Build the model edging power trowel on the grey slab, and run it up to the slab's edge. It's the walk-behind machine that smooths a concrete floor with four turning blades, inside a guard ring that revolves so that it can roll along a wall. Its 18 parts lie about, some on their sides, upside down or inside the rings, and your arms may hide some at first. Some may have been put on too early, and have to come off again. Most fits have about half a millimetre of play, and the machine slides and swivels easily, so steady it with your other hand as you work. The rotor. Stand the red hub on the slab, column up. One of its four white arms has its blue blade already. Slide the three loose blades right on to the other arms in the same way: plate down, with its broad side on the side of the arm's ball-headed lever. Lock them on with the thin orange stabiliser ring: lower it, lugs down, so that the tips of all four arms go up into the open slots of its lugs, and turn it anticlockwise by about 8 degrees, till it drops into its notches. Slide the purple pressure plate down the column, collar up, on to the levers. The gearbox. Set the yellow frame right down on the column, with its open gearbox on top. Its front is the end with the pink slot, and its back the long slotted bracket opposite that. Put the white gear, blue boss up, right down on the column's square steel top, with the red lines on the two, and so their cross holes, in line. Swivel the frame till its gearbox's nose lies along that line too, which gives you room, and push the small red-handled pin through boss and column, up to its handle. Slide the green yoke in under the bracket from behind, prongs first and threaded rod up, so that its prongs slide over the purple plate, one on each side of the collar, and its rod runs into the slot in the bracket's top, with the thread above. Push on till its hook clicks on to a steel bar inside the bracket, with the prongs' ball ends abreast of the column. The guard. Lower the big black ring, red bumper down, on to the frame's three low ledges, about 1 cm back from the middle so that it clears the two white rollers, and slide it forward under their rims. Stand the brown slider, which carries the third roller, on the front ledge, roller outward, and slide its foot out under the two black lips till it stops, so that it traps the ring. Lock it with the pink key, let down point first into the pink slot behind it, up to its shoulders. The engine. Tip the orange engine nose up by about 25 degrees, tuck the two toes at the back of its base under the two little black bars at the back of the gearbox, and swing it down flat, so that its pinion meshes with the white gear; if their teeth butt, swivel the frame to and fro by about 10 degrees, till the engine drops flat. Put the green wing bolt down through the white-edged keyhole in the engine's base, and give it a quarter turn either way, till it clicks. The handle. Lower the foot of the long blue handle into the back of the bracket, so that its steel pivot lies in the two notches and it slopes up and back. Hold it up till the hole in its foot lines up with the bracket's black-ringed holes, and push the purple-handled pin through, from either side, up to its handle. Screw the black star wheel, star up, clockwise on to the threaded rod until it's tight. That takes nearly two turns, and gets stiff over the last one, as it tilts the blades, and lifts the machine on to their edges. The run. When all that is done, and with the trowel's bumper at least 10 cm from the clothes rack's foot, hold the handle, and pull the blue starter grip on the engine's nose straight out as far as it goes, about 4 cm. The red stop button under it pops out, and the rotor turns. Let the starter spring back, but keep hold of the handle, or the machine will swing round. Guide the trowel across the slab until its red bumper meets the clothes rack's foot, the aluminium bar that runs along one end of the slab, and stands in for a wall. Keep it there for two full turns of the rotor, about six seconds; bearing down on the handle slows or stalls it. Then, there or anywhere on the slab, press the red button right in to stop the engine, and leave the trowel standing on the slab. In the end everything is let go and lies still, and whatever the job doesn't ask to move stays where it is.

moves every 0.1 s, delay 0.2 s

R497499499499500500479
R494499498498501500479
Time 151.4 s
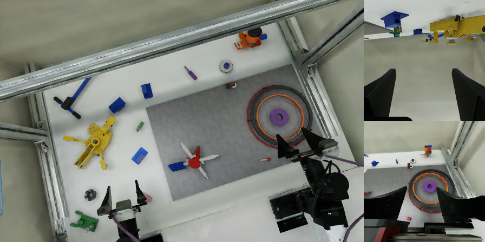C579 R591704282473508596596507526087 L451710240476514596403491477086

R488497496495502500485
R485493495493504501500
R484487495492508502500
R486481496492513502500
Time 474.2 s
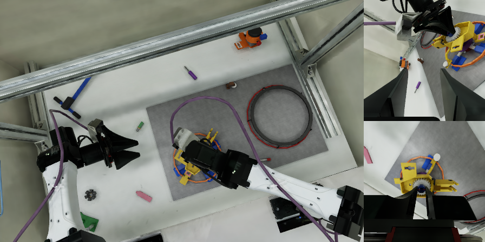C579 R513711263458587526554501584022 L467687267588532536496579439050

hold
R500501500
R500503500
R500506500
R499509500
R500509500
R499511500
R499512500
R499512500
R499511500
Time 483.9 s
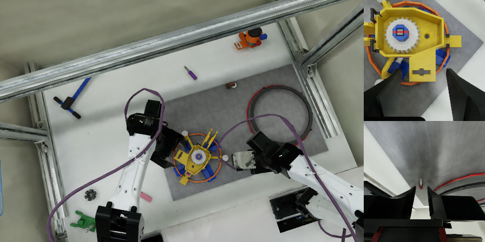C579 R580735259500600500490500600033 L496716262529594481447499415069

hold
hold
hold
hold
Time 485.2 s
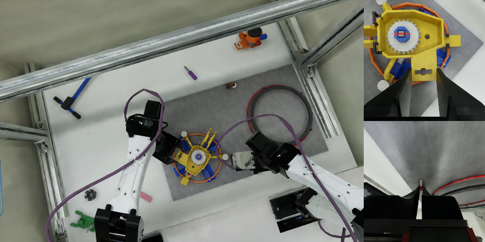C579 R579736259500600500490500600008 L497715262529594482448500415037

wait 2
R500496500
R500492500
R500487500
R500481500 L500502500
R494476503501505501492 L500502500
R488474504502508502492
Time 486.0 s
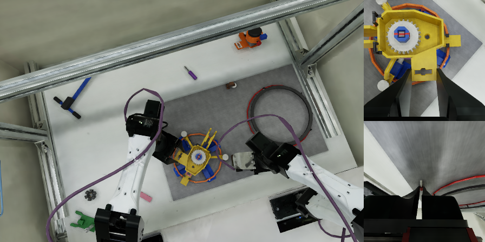C579 R580735258502600499490502600008 L497715262529594482448500415037

R482472504501515502492
R479472501501521501492
R477471500500526501492
R476474498499529500492
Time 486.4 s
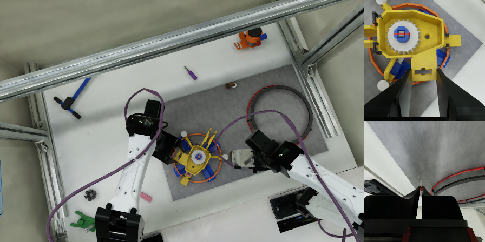C579 R577729260500600500498500600008 L497715262529594481447499415037

R477476497498531499492
R476477496498532499492
R474477496498532499492
R473478495498532499492
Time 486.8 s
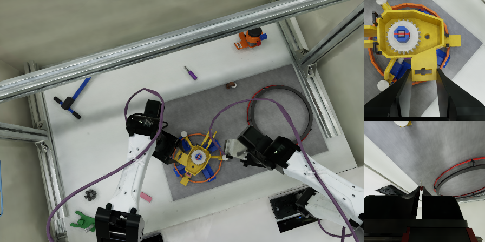C579 R569722260499600501522499597009 L497715262529594481447499415037

R472479495498532500492
R472480494499532500492
R472481494499532500492
R471482494499532499492
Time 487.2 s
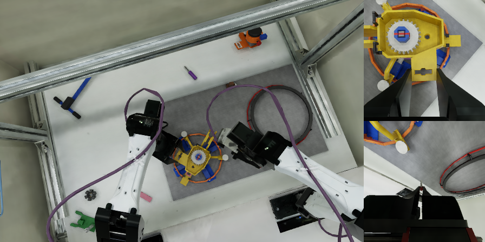C579 R560716260499600501549500587009 L497715262529594481447500415037

R470483495499532499492
R469485495499533499492
R469486494499533499492
R469486494499533500492
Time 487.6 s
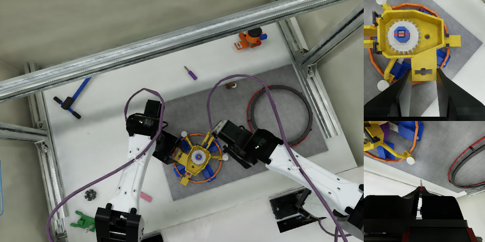C579 R551711259499600500571500570009 L497715262529594481447500415037

R469488494499532500492
R468489495500532500492
R468490495500532499492
R467491495500532499492
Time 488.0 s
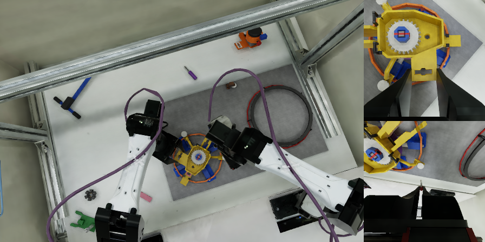C579 R542708257499600500588501547009 L497715262529594481447500415037

R467492495500533499492
R468494496500533499492
R469495496500533499492
R469496496500532499492
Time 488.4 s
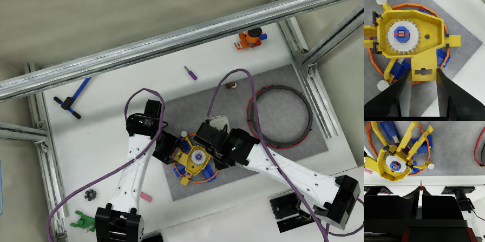C579 R531707255499600500598501521009 L497715262529594481447500415037

R469497496500532499492
R469498496500532500492
R469499496500532500492
R470500496500533499492
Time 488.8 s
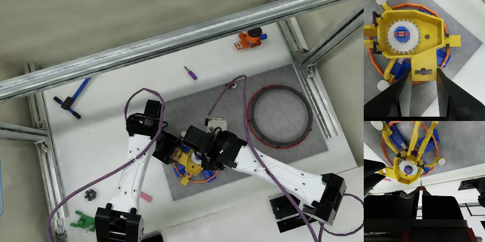C579 R522706254499600499600501492009 L497715262529594481447500415037

R478499498500524499492
R480501498500523499492
R483502498500521499492
R484501499500518499492
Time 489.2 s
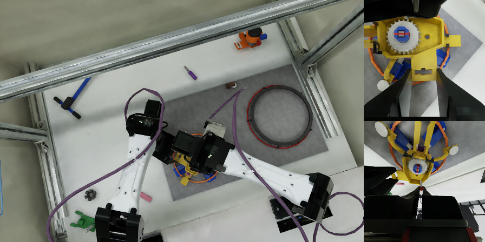C579 R514707252499600499594501467009 L497715262529594481447500415037

R486502499500515500492
R489503500500514500492
R493504503501510500492
R495506505501507500492
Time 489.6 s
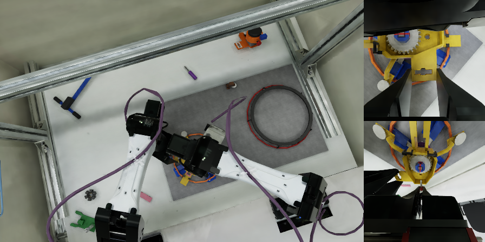C579 R510708251499600499588500452009 L497715262529594481447500415037

R497508505501504500492
R498510506
R500513507
R500511506
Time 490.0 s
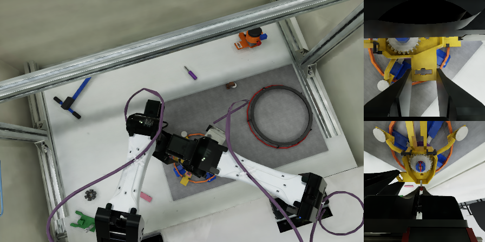C579 R509709251499600499585501447009 L497715262529594481447500415037

R499508505
R499506505
R500505505
R500505504
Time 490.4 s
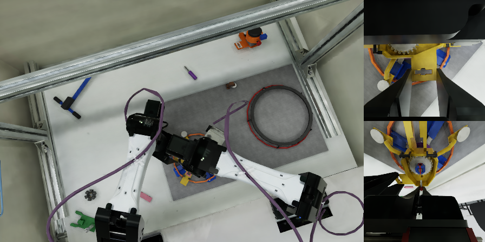C579 R508711251499600499585501447009 L497715262529594481447500415037

R500505504
R501505504
R501504504
R501502504
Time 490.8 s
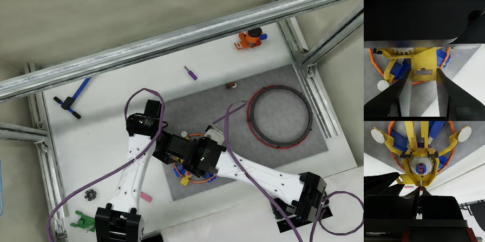C579 R508711252498600499585501447009 L497715262529594481447500415037

R501501503
R501500503
hold
hold
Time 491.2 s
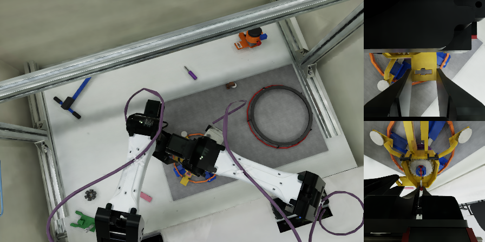C579 R508712252499600499584500446009 L497715262529594481447500415037

hold
hold
hold
R501501500
R501502500
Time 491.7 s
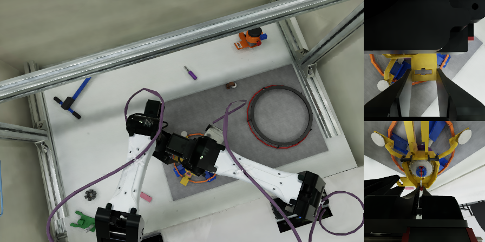C579 R508712253499600499584500446009 L497715262529594481447500415037

R502505500
R501506501501499500492
R501504502
R499502502
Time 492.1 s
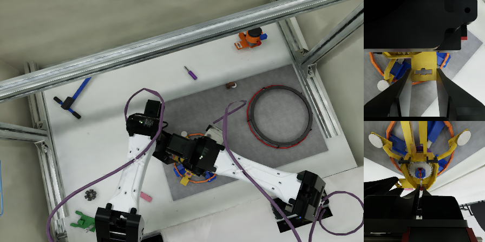C579 R509714252500600499584499446009 L497715262529594481447500415037

R499502501
R500501501
hold
hold
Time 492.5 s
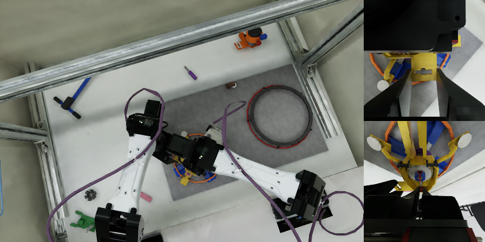C579 R509715253501600500584499446009 L497715262529594481447500415037

hold
R500500501
R501500502
R501500504501500501492
R502500506
R503500508
R504500510
R506500511
R507500511
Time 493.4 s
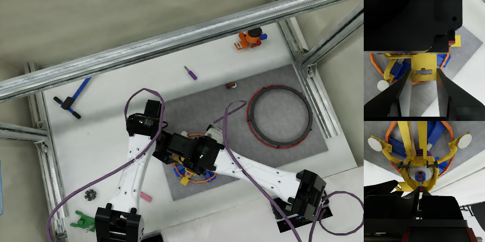C579 R509715254500600500584500445009 L497715262529594481447500415037

R507500509
R508500510
R508500511502498499492
R508500511
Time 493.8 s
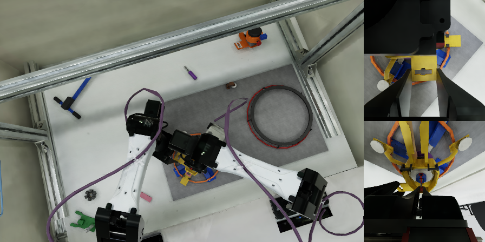C579 R510715254498600498584500446009 L497715262529594481447500415037

R508500511503499498492
R508500510503500498492
R507500510503500498492
R507500509503500498492
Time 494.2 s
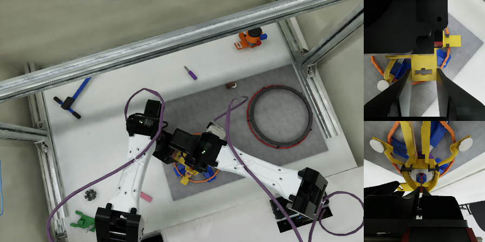C579 R510715255498600498585501447009 L497715263529594482447500415037

R507500508503500498492 L499500498
R506500507503501498492 L499500497
R506500507503501498492 L498500497
R506500507503501498492 L498500497
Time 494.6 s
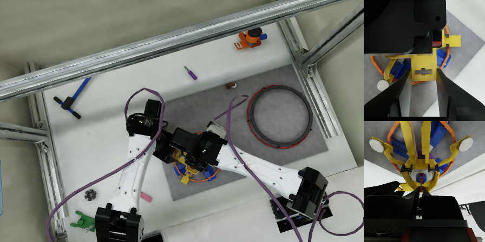C579 R510715255498600498585501447009 L497715263530594483447501415037

R506500507503501498492 L499500497
R506500507503501498492 L499500497
R506500507503501498492 L498500497
R506500507503501498492 L498500497
R506500507503501498492 L499500497
R506500507503501498492 L499500497
R506500507503501498492 L499500497
R506500507503501498492 L499500497
R506500507503501498492 L499500497
R506500507503501498492 L499500497
R506500507503501498492 L499500497
R506500507503501498492 L499500497
R506500507503501498492 L499500497
R506500507503501498492 L499500497
R506500507503501498492 L499500497
R506500507503501498492 L499500497
R505499505503501498492 L499500497
R504498504503500498492 L499500498
R504497502503500498492 L499500498
R503496500503500498492 L499500498
R503496499503500498492 L499500498
R503496499503500498492 L499500498
R503497500503500498492 L499500498
R502497500503500498492 L499500498
R502496500503500498492 L499500498
R501496500503500498492 L499500498
R501495501503500498492 L499500498
R501494501503500498492 L499500498
R502494501503500498492
R502494501503500498492
R503494501503500498492
R503495501503501498492
R503495502503501498492
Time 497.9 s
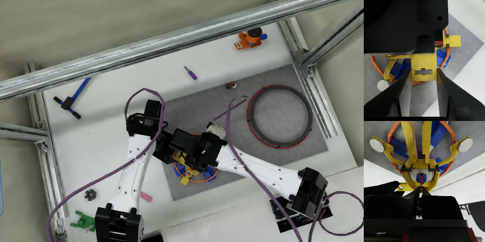C579 R510715255498600498585500448009 L497715263530594482447500415037

R503496502503501498492
R502496502503501498492
R502496502503501498492
R503496502503501498492
R503496502503501498492
R503495502
R503496502
R502496502
R502496503
R500498501
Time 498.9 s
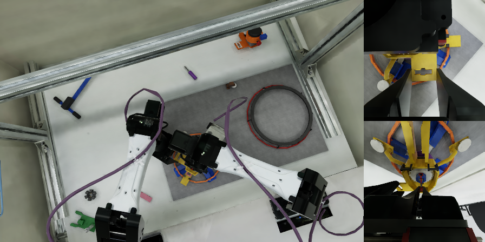C579 R510715255500600499585500447009 L497715262529594481447499415037

R494498496497500504492 L501500507504499499490
R493497496497499504492 L502500509504499499490
R493498496497499504492 L502500509504499499490
R493498496497499504492 L502500509504499500490
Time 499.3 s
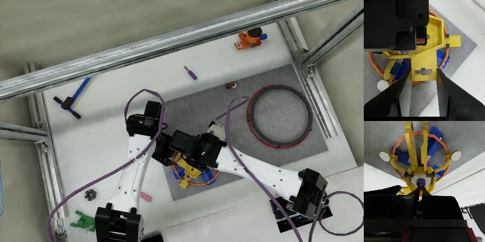C579 R512715256503600503585499447009 L496715260529593478447497415037

R493498496497499504492 L502500508504499500490
R494498496497499504492 L502500508504499499490
R494498496498499504492 L502500508504499499490
R494498497498499503492 L502500508504499500490
R495498497499499503492 L501500508504499500490
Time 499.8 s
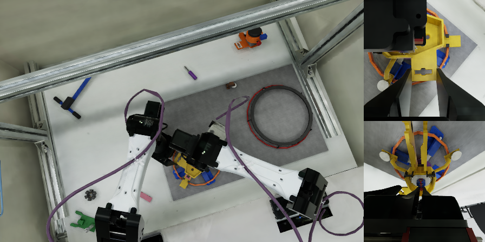C579 R512714256503600502584499447009 L496715260529593478447497416037

R496498497 L502500508504499500490
R496499497 L502500508504499500490
R496498498 L502500508504499499490
R497499498 L501500507503499499490
R497499498 L501500506503499500490
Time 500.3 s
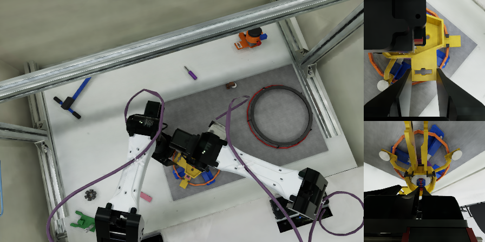C579 R512714256502600501585499447009 L496715260529593478446497416037

R497499498 L501500506
R497499498 L501500506
R497499499 L501500505
R498499499 L502500504
R498499499 L502500503
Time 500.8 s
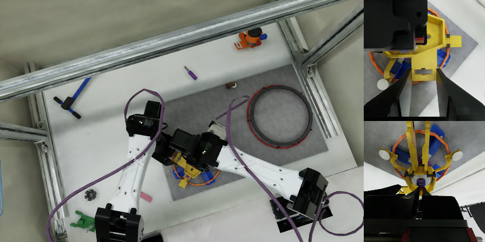C579 R512714256502600501585499447009 L496715261528594479446497416037

R498499499 L502500503
R498499499 L502500503
L502500503
R500499500 L502500502
R501499502500501500492 L502500502
R502499503 L502500502
R503500503 L502500502
R503500502500501499514
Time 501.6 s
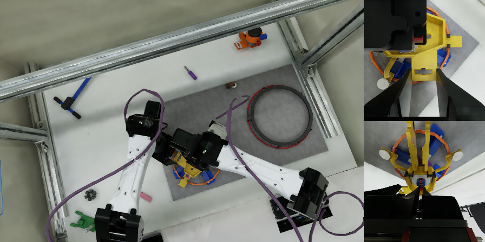C579 R512714256501600501584500446009 L496715261528594480447498415037

R505500503501500498509
R507501504502500496508 L500500495
R512504504503501493500 L498499494497502500490
R515505504503501491500 L498499494497502500490
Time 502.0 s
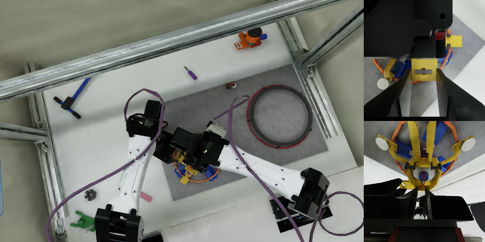C579 R508713256494600498584504446018 L497715263529594483448501414037

R516506504503501491500 L498499494497502500490
R516505504503501491500 L498499494
R513505502502501492500 L499500495
R509505498501501494500 L499500496
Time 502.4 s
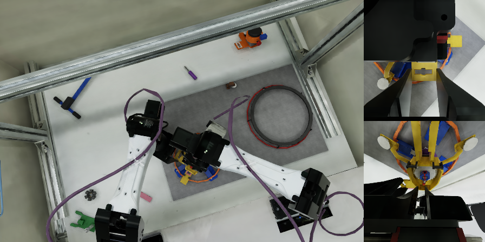C579 R509713256494600499584504447017 L497715263529594483448501414037

R502505493500501496500 L499500496
R497505491 L499500496
R496505490 L499500496
R495505490 L499500496
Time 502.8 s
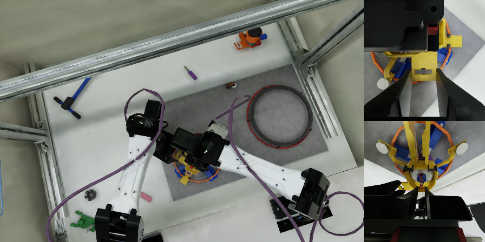C579 R511713256498600501584502446017 L497715263529594483448501415037

R495505492 L499499497
R495506493499502498500 L499500497
R495507493499502498500 L499500497
R496508493499502497500 L500500498
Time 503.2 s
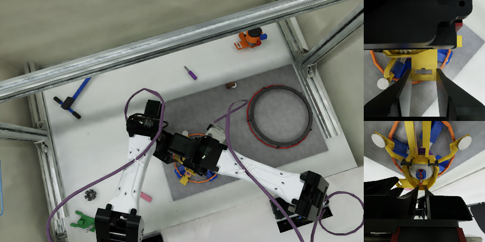C579 R509713253498600501585502447017 L497715263529594483447501415037

R495509493499502497500 L500500498
R496509495499502497500
R498510496499502497500
R500511498498502497500
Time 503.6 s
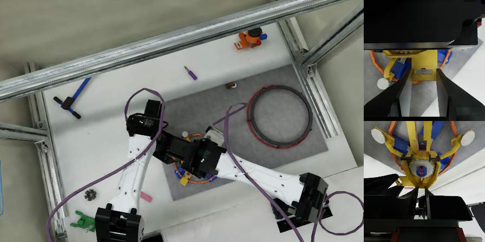C579 R508712251497600501584503446017 L496715262529594482447500415037

R500511499498501496500
R500511499499501496500
R500511499499501496500
R500511499499501497500
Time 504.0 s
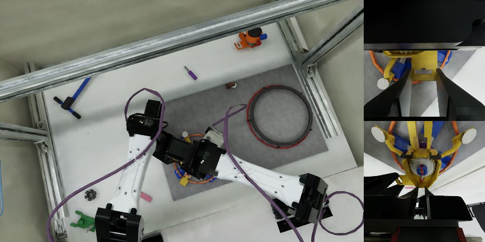C579 R507712251497600501584503446017 L496715262529594482447500415037

R501510498
R501509498
R501509499
R501509499499500498483
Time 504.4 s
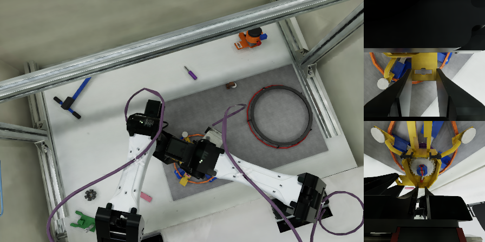C579 R507713251498600501584502445017 L496715262528594481447499415037

R501509499499500498483
R499509500500500499490
R497508501
R497508502
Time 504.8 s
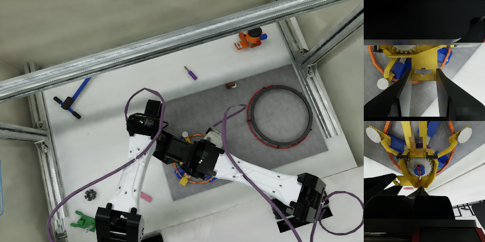C579 R508713250500600499583500445000 L496715262529594481446500416037

R497508502
R497508503
R498508504
R499508507
R501508510
R502508513
R503508514
R504509515
R505509517
R506508518
R506507515
